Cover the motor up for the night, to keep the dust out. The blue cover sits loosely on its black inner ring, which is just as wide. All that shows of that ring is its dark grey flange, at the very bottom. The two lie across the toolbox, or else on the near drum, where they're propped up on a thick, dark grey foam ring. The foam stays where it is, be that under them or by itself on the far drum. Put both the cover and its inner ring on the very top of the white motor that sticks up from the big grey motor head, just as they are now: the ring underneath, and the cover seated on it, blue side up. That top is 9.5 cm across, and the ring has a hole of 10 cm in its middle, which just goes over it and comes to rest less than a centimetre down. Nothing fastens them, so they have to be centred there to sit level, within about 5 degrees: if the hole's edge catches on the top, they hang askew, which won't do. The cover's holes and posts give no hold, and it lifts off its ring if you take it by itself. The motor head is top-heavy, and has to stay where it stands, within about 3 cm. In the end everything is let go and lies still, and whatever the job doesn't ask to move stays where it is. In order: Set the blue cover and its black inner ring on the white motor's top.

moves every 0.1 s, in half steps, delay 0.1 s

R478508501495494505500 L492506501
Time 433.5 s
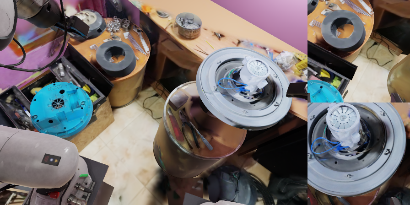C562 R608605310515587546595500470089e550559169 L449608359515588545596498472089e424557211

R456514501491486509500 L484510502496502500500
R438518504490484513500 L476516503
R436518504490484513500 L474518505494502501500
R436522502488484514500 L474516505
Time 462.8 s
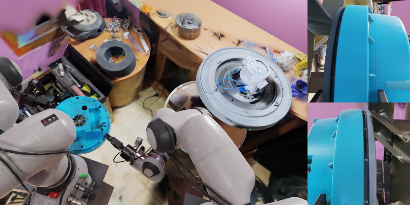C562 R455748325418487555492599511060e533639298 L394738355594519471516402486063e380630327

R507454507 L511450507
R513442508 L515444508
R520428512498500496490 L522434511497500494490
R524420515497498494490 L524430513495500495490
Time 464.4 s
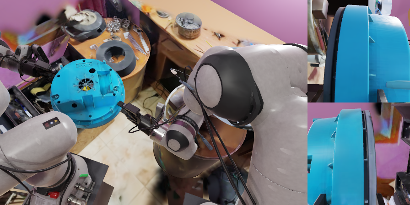C562 R478683340416502555503600501059e552564294 L416683370596505471505400497062e388586332

R553418520 L560416515
R555422518 L562422515
R557424517 L564424512
R558422517 L564424512500498498490
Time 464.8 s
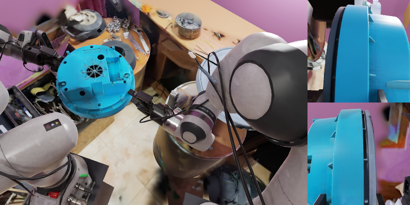C562 R490667344416502555503600501059e559549281 L427666374596505471505400497062e395572329

R562426517 L568424512
R564428514 L570426512
R566430512 L576430511
R568432512498496502490 L578432511
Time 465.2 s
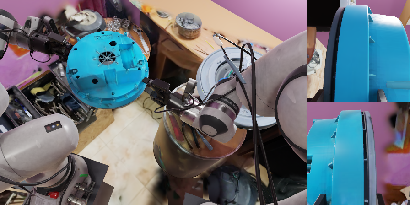C562 R504652348416502555503600501059e565539267 L441651378596505472505400497062e403560325

R572436509 L579436506
R571440505 L581440506
R573444501 L585444506
R577446501 L587446506
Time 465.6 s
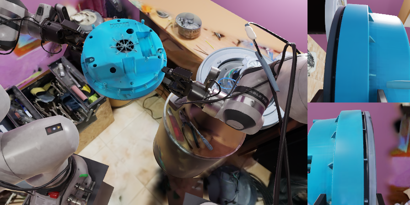C562 R521639351416503554504600501059e570534255 L457638380596505472504400497062e411551320

R568454498 L579454502
R558462497 L571462501
R546470494 L559470501
R548472494500500504490 L561472501
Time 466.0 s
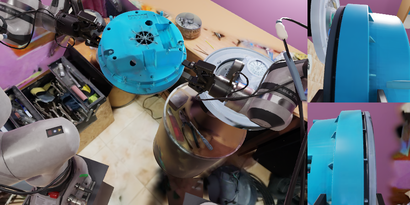C562 R536631352416503554504600500059e573532248 L472630381596505472504400497062e418545316

R554470493 L566470500
R551472492 L564472500
R551472492 L566472500
R551474490 L566474500500502500490
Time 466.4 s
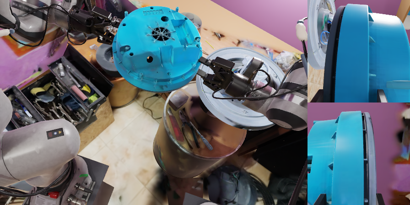C562 R549626352417503555504600501059e575532245 L485625381596505472504400497062e423542312

R551474490 L566476500
R551476490 L566478500
R553480490498498502490 L568480498
R551482490 L566482498
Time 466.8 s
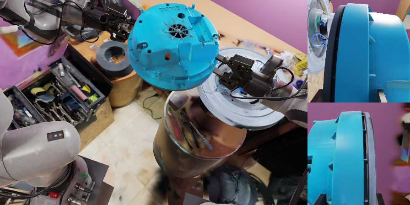C562 R562622351417503556504600500059e578532244 L498621380596505471504400498062e428541310

R553484490 L568484500
R553488491 L569488502
R553490491 L569490502
R553490490 L571488501
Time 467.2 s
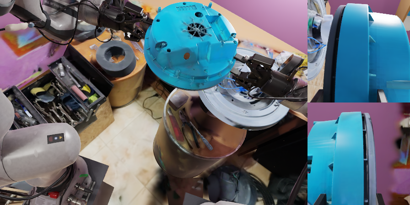C562 R575619351418503556504600500059e581532245 L512618380596504471504400498062e432539309

R553490490 L571488501502502502490
R553492490 L569490502
R553494490 L571494503
R553494491 L571496503
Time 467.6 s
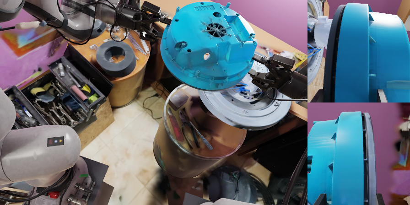C562 R589618350418503557504600500059e585534250 L525617379595505470505400498062e436539309

R553494491500498504490 L569496504
R555494491 L571496503
R555496491 L573498503
R553494491 L571498503
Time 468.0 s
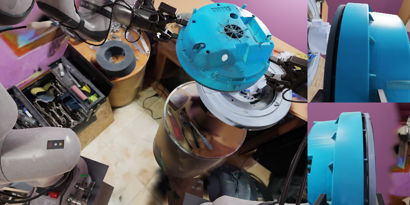C562 R603618350418503557504600500059e590537255 L539616379595505470505400498062e439540311

R555494491 L571498503
R555496491 L573498503
R553496491 L571500503
R555498491 L573500503
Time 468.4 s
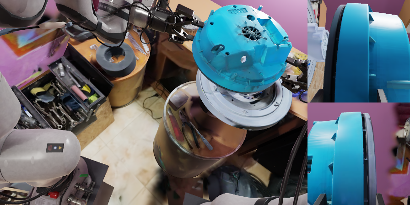C562 R617618349418503557504600500059e596542261 L553617378595505470505400498062e443542314

R555496491 L573500503
R555496491e540526511 L573500503
R555498489e541528509 L571502503
R549498492 L565502504
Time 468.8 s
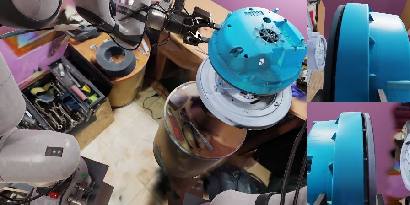C562 R630619349418503557504600500059e604548265 L567617378595505470505400498062e447545318

R541498493 L559502505
R531496492 L549500504
R523494491 L539498503
R517494492 L535498504
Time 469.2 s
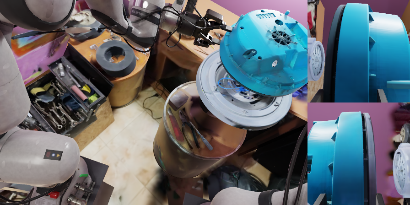C562 R640620348418503557504600500059e610553267 L577618378595505470505400498062e450548321

R513496492 L529500505
R505496493 L523500505
R503494492 L521498504
R503492492 L521498504
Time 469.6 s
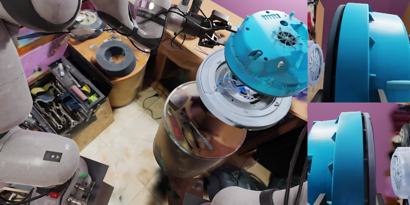C562 R644620348418503557504600500059e613556268 L581619378595505470505400498062e452550322

R505494491 L523498503
R507494493 L523498505
R503494494 L521498506
R497494492 L515498504
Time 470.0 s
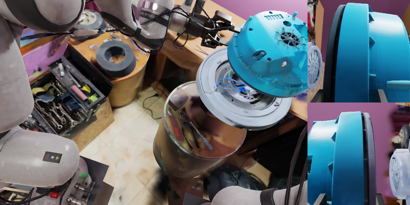C562 R647620348418503557504600500059e614557268 L584619378595505470505400498062e453551323

R491494491 L508498503
R489492491 L506498503
R489492491 L506498503
R489492491 L506498503
R489492491 L506498503
R489492491 L506498503
R489492491 L506498503
R489492491 L506498503
R489492491 L506498503
R489492491 L506498503
R489492491 L506498503
R489492491 L506498503
R492500503 L508506513
R497508512 L511512525
R503524522 L510530531500500498490
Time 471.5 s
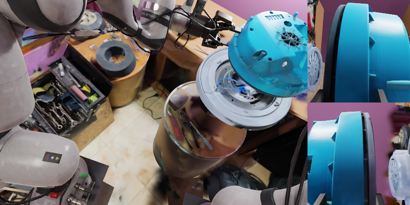C562 R648621349418503557504600500059e615558269 L584619378595505470505400498062e453551323

R506532519498498502490 L510540529
R505538507 L504546516
R504534498 L501540506
R501530492 L500534502
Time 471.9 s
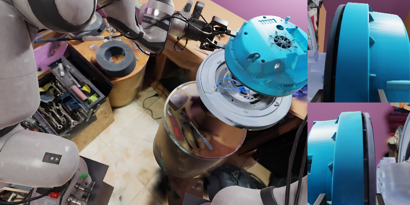C562 R649628354417504556505600499059e618564272 L585628383595504470504400499062e455558330

R501522494 L500526504
R501516494 L501520506
R501512494 L501516506
R501510492 L501514506
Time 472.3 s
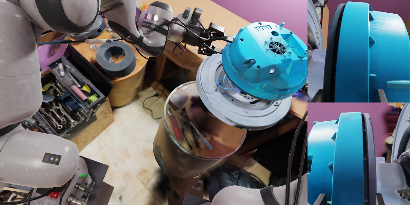C562 R649635354417504556505600499059e620567274 L585634382595504470504400499062e455561332

R501506492 L501510506
R501506492 L501510506
R501508492 L501512506
R501508492 L501512506
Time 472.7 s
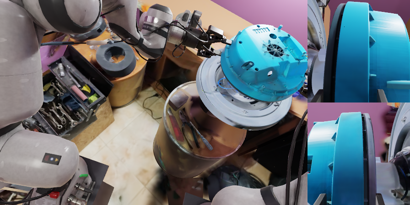C562 R649638354417504556505600499059e620569275 L585638382595504470504400499062e456563333

R501504494 L501508508
R501498494 L501502508
R501494492 L501498506
R499494492 L499498506
